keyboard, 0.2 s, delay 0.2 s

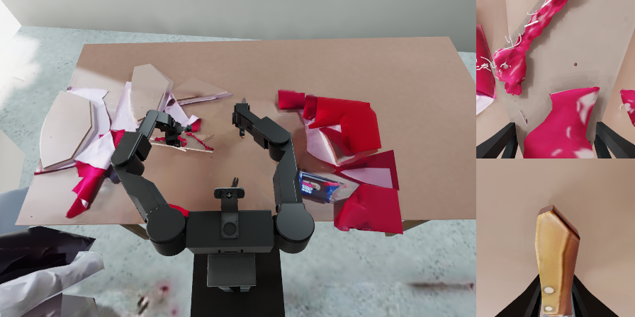R 4 1184 820, 1 100 10, -100 1 1, 27. L -328 1167 726, 17 98 0, 4 0 -100, 68. Camera 1201, -1 88 47, 100 2 0

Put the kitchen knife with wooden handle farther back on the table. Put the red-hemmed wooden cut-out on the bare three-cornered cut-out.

R> z29 L> z32
